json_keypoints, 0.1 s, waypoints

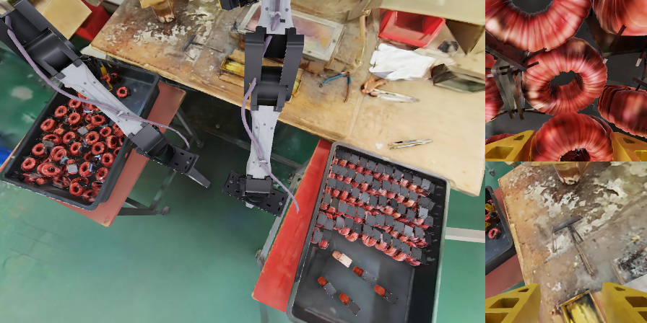R 448 114 239, 13 76 -64, 88 -38 -28, 42. L 182 580 -37, 27 3 -96, 72 66 22, 49. Camera -77 -168 654, 23 12 -96, 41 -91 -1
{"right": {"points": [432.5, 22.5, 316.0, 420.2, 125.3, 248.0, 474.9, 101.8, 230.8]}, "left": {"points": [150.3, 576.7, 78.2, 206.8, 603.0, -30.0, 157.6, 557.5, -44.9]}}

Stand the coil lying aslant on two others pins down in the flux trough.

{"right": {"points": [432.4, 22.5, 316.2, 420.2, 125.2, 248.1, 474.7, 101.9, 231.1]}, "left": {"points": [142.1, 578.9, 142.4, 185.9, 593.2, 30.9, 167.8, 576.7, 24.5]}}
